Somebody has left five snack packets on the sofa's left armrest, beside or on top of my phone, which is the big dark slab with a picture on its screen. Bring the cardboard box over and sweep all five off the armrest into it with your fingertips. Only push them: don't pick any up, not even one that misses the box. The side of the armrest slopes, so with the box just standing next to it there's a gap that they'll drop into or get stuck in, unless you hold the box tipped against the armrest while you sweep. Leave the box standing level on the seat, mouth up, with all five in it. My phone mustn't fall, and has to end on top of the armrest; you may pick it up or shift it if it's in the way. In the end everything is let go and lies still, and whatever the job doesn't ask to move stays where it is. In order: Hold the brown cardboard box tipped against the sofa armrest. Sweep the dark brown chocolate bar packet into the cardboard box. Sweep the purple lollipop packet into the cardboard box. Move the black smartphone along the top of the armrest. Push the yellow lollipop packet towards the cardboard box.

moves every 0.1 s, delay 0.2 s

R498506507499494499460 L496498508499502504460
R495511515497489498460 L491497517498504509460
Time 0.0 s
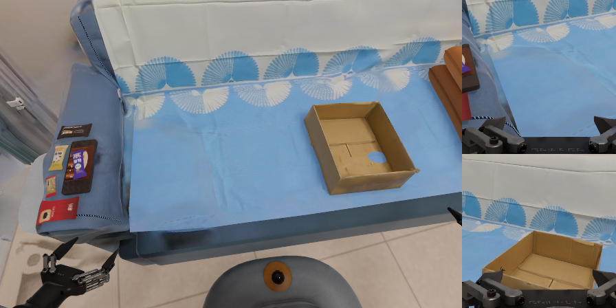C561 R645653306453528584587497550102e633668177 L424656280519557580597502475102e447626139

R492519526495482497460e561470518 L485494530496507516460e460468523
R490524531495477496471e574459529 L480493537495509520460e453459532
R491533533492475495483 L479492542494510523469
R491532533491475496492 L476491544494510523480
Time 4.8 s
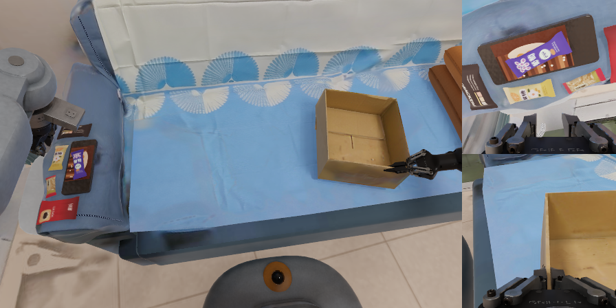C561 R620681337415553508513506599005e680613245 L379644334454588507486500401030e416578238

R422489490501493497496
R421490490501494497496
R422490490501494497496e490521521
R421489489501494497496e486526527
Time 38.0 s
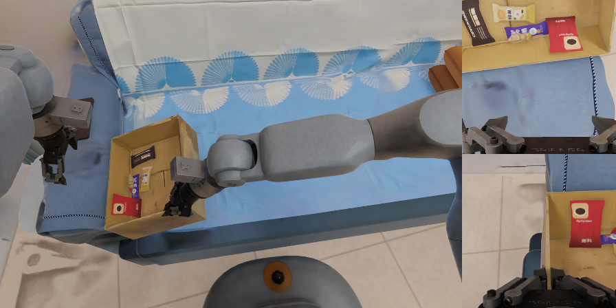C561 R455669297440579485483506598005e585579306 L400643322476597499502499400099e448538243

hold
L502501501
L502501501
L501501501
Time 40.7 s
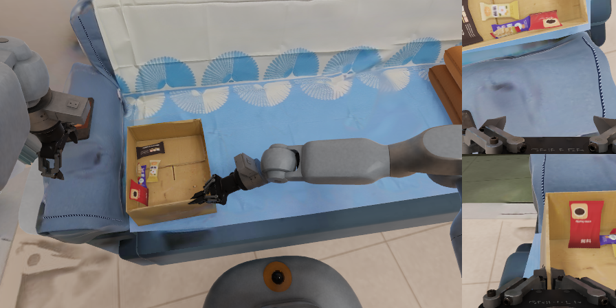C561 R468686311416550479479505598007e612609308 L400642324476597501498500400101e447538243

R503502504500501499506
R502502505e503504499
R502502505
R502502504
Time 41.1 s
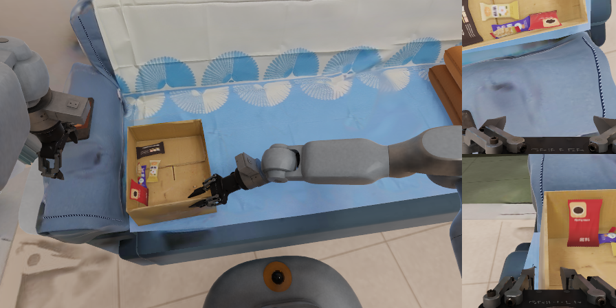C561 R468686311416550480480506598029e612610308 L400642324476597501498500400101e447538243

R503502504
R502502504
R501502503
R501502502
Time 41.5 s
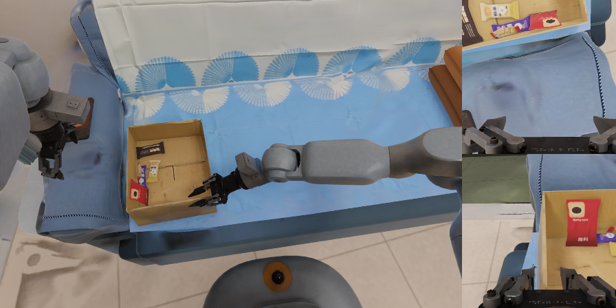C561 R469686312416550480480506598029e613611308 L400642324476597501498500400101e447538243

R501502502
R501501502
R501501502
R501501502
R501501502
R501501502
R501501501
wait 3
R503492501
R505482501
R512464504501500501540
R519453505501500501540
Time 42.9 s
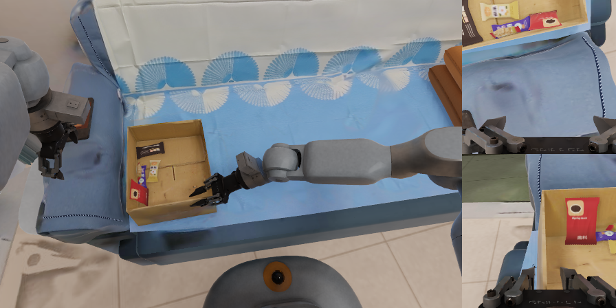C561 R470685312416551481481506598029e614610308 L400642324476597501498500400101e447538243

R526449507501500501540e535484490
R528450507501499501540e536488488
R522460506500500501531
R516470505500500501519
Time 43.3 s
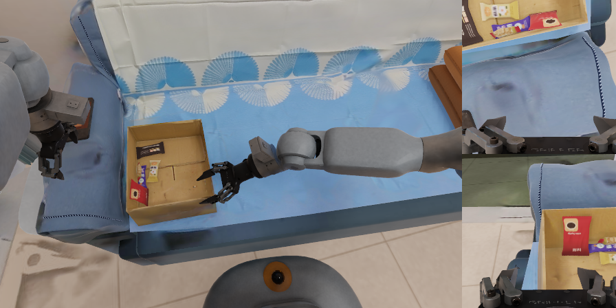C561 R478669314416551481481505598076e624603305 L400642324476597501498500400101e447538243

R508485501500500500506
R503495501
hold
hold
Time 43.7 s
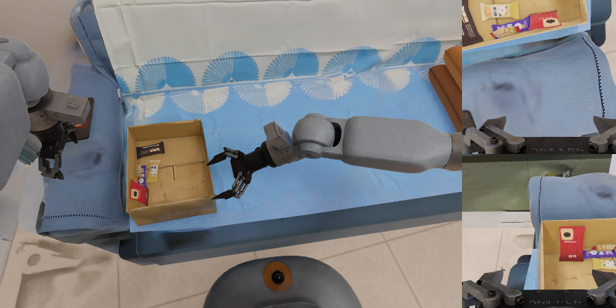C561 R484659316416550481481505598101e631599303 L400642324476597501498500400101e447538243

hold
hold
hold
hold
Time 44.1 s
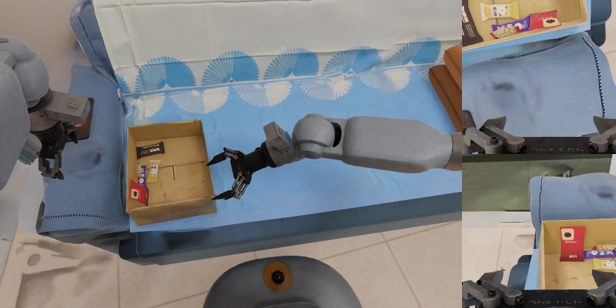C561 R484659316416550481481505598101e631599303 L400642324476597501498500400101e447538243

hold
hold
hold
hold
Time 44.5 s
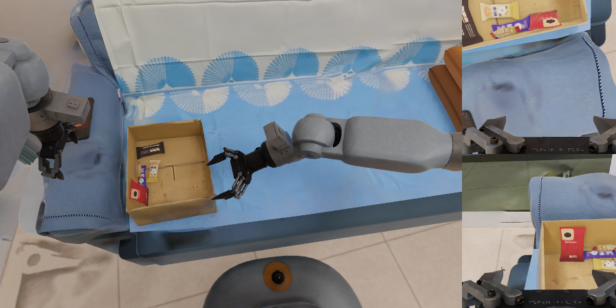C561 R484659316416550481481505598101e631599303 L400642324476597501498500400101e447538243

hold
hold
hold
hold
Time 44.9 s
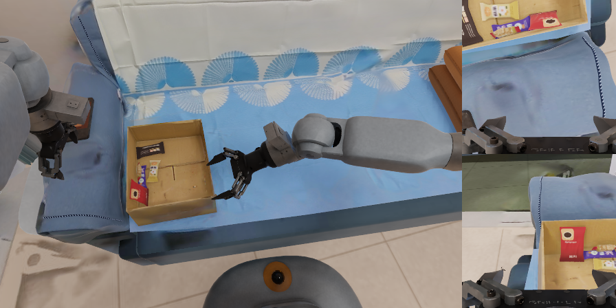C561 R484659316416550481481505598101e631599303 L400642324476597501498500400101e447538243

done
